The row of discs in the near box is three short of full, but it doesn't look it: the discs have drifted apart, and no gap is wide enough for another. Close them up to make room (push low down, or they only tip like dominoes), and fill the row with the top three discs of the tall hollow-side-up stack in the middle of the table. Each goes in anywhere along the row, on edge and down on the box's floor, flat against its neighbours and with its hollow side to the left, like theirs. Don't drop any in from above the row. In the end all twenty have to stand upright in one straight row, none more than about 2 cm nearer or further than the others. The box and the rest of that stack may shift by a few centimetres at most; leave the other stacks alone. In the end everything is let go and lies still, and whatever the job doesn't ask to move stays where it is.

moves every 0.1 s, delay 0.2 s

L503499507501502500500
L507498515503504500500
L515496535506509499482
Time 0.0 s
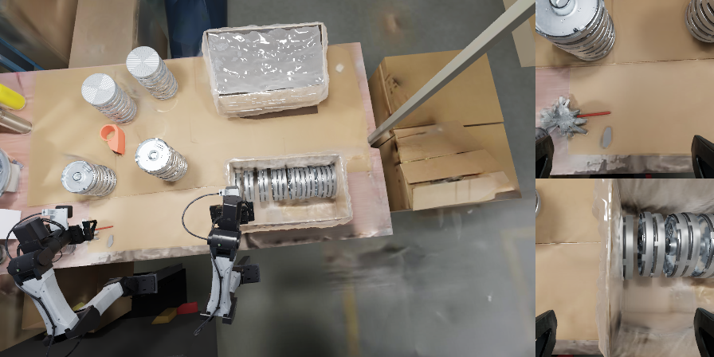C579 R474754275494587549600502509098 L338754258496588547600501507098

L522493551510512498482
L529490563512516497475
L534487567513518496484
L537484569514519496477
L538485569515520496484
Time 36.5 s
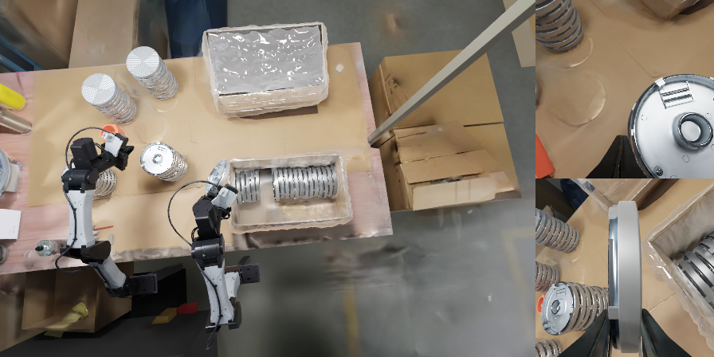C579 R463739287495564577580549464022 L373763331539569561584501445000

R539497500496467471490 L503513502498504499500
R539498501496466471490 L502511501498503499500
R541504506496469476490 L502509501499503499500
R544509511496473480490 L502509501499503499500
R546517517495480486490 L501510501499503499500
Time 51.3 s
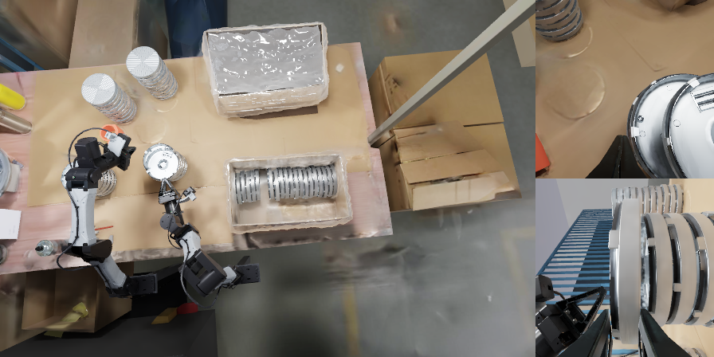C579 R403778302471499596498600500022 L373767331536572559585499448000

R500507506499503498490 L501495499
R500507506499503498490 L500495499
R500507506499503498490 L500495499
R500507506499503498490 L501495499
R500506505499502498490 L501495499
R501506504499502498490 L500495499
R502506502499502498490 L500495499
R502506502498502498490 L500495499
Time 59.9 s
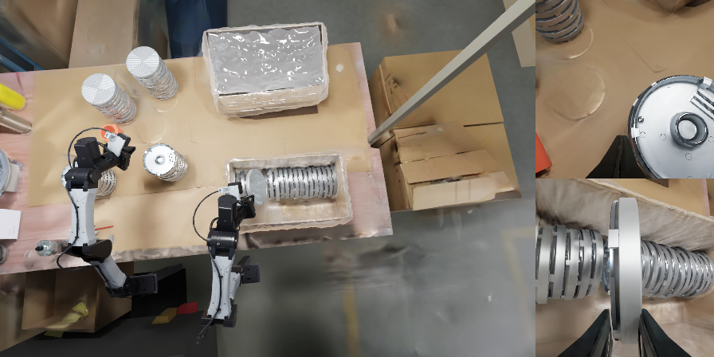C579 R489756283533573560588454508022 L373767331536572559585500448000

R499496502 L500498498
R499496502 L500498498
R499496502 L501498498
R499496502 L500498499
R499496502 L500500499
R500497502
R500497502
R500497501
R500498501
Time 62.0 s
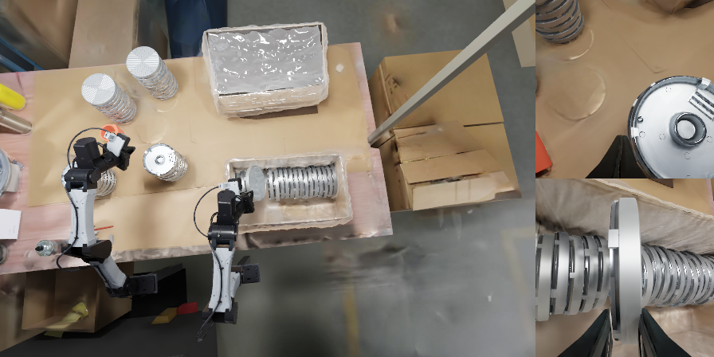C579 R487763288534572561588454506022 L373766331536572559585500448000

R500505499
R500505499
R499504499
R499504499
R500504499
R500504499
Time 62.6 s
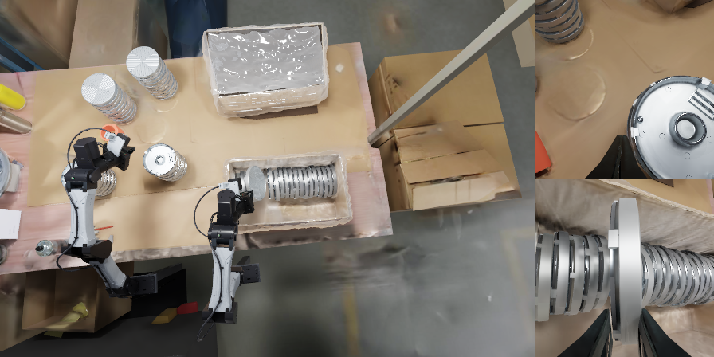C579 R487764288534572560588454506022 L373766331536572559585500448000

R500504499
R500504499
R500504499
R500504499
R500503499
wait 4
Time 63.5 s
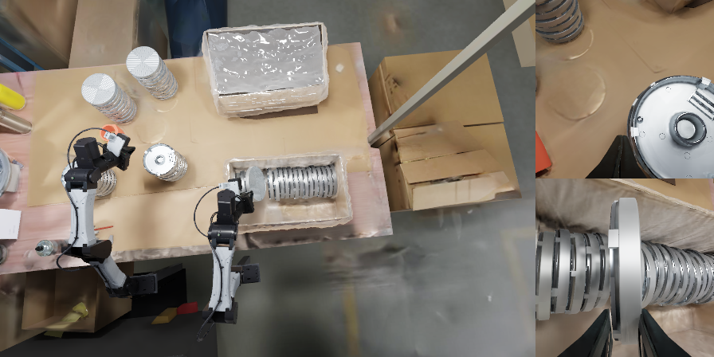C579 R487765288534573560589454506022 L373766331536572559585500448000

R497502502500500501490
R494504503
R494507505499500504490
R496510506499500507490
R506510506498500514490
R513510506498499520490
R516512506498498524490
R513508507500495525490
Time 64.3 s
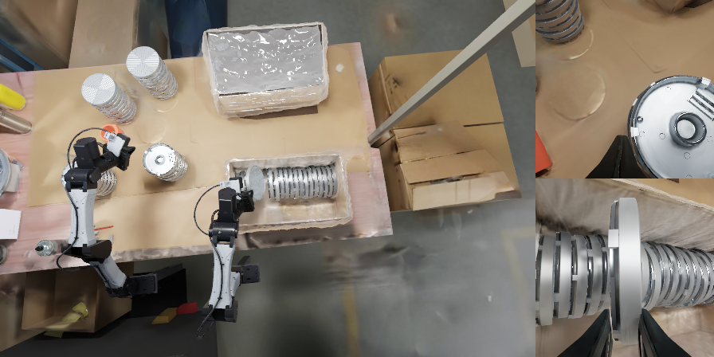C579 R488768289531575558591459504022 L373766331536572559585500448000

R508511509503494523490
R506516510504493521490
R504524509503493518490
R503534505500494517490
R501538503499494513490
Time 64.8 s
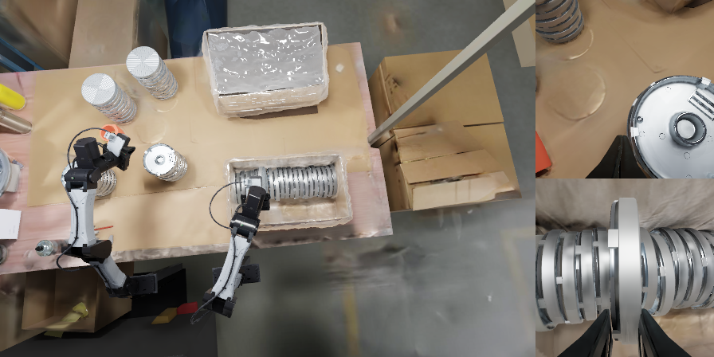C579 R497775291512581557599484501022 L373766331536572559585500448000

R498535503501495511490
R495529503501495508490
R495525503501495507490
R495522505501496505490
R495520505500496504490
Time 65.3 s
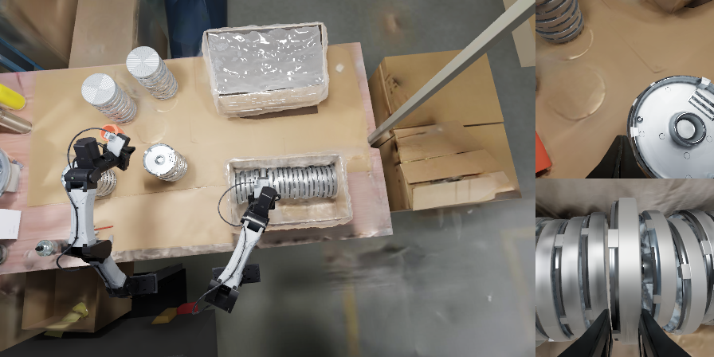C579 R500790292502582557600495503022 L373766331536572559585500448000

R495517504500497504490
R494518503499497504490
R495518502499497504490
R496518501498497505490
R496518501498497505490
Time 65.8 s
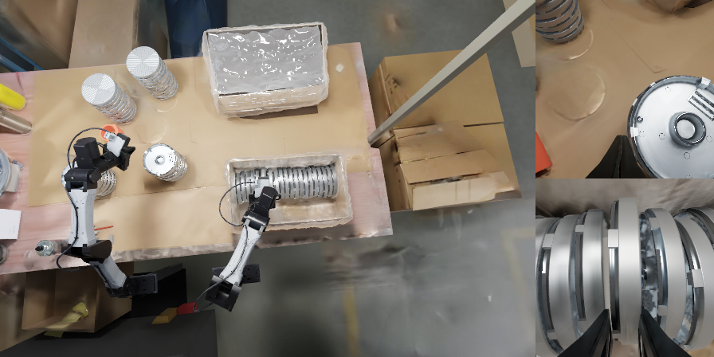C579 R500793294502581558600495503022 L373766331536572559585500448000

R496518502498497505490
R495518502498497505490
R495518501497497504490
R495518501497497504490
R496518502497497504490
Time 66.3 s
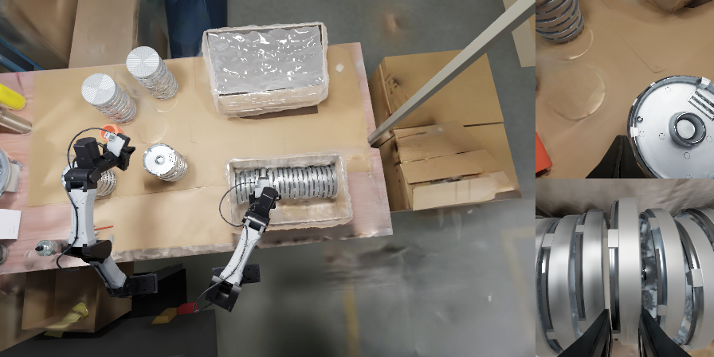C579 R500793294502581559600496503022 L373766331536572559585500448000

R496518502497497504490
R495517502498497504490
R496518502498497504490
R495518501497497504490
R495518501497497504490
R496517502497497504514
R496518502497497504507
R495518501497497504505
R493520497495497505500
R493520497495497505500
R493520497495497505500
R493520497495497505500
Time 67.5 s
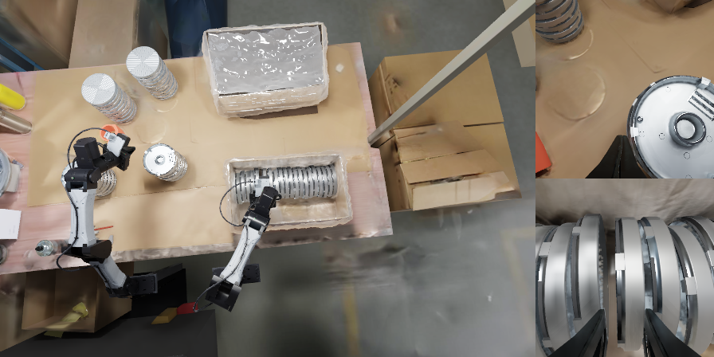C579 R501793295502579561600495503029 L373766331536572559585500448000

R493520497495497505500
R493520497495497505500
R493516494495497505500
R493513492495497505500
R493509489495497505500
R494505487495497505500
R493491484496497505500
R494477483497497504500
R496458486501497503506
R499438493506497501506
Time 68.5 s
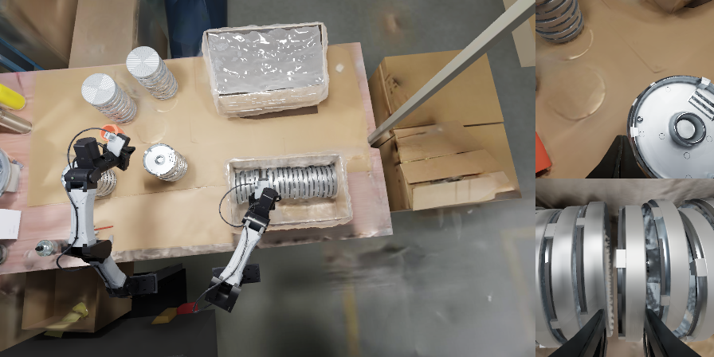C579 R499794290500583555600498503029 L373766331536572559585500448000

R496425500508497501529
R493421505507496502526
R491423509506496502540
R489429512505497503529
R490450511503497504524
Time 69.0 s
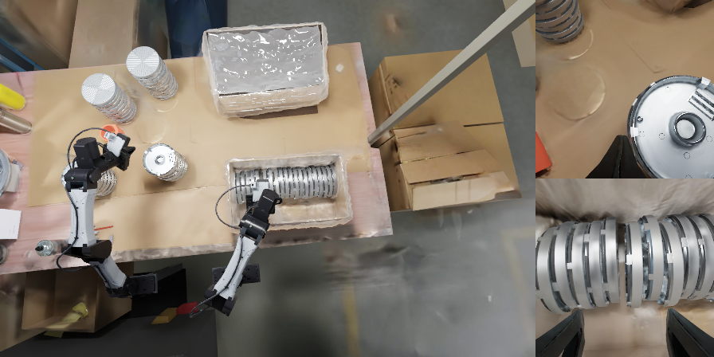C579 R498770287500583555600498503067 L373766331536572559585500448000

R491466510503498504511
R493483506502498504505
R493492503501498504500
R493497501500498504500
R494497502500498504500
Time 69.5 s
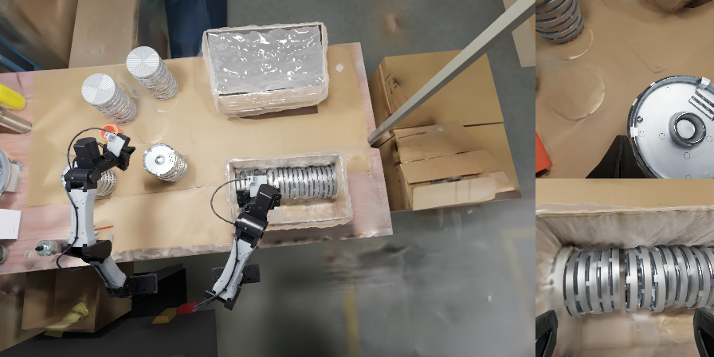C579 R497753290500581559600498504097 L373766331536572559585500448000

R494497502500497504500
R494497501500497503500
R494497501500497503500
R494497501500497503500
R494497501500497503500
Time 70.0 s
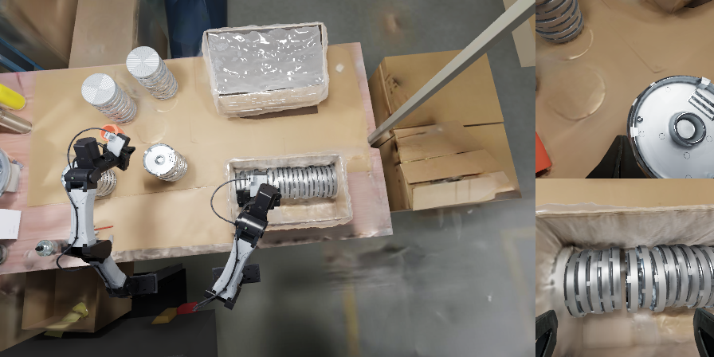C579 R497753290499581559600498503097 L373766331536572559585500448000

R494497501500497503500
R494498501500497503500
R494498501500497503500
R494498501500497503500
R494498501500497503500
R494498501500497503500
R495497502501498503500
R496498502501498502500
R497498501
R498499501
hold
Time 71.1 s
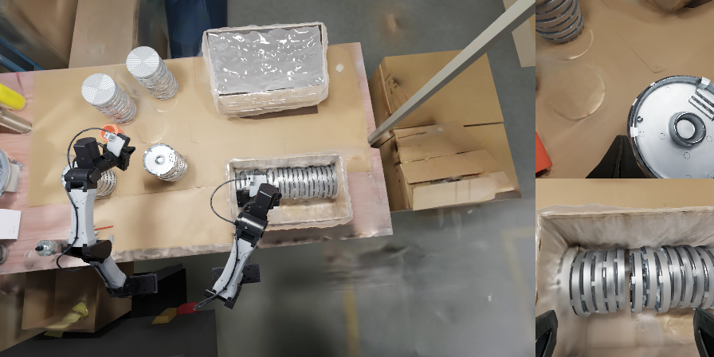C579 R496753290497581559600500505097 L373766331536572559585500448000

hold
hold
hold
hold
hold
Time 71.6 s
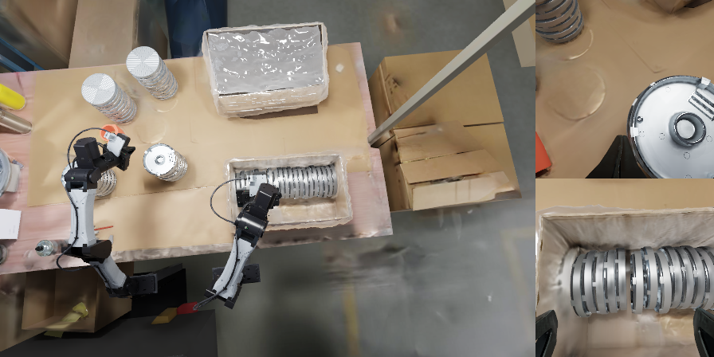C579 R496752290496581559600501505097 L373766331536572559585500448000

done
